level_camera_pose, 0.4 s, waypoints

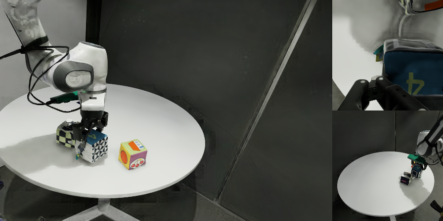R -176 462 599, 4 100 1, 43 -3 90, 70. Camera 540, 9 42 90, 98 -22 0
R456616400504600501543497590070

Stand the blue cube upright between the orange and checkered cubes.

R455619403500600500550500587030
